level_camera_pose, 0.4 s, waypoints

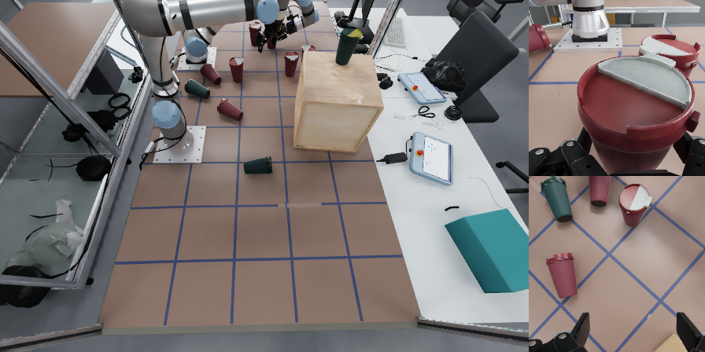R 18 642 1059, -21 96 21, 72 0 70, 89. L 65 897 1615, -91 42 -3, -4 0 100, 79. Camera 993, 1 87 48, 100 -1 0
R504661515479596521572500570089 L516724654409542497496500600079

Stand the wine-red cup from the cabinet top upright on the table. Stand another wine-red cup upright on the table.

R504661515479596521571500570089 L516728653409541497496500600039
